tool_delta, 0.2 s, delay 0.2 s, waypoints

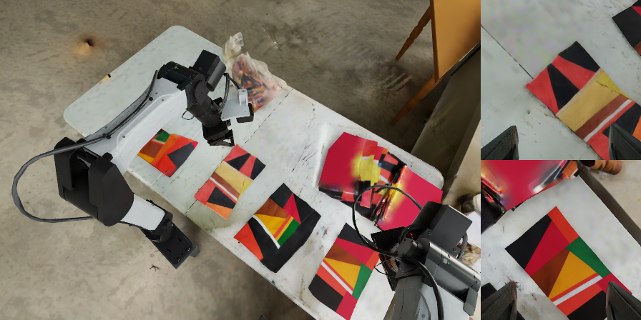R 338 601 45, 35 93 10, 19 3 -98, 64. L -32 602 367, 42 91 4, 17 -3 -99, 65. Camera 787, 0 90 43, 100 0 0

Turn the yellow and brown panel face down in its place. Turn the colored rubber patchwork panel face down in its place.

R496480561482502544484 L503495564482504542484
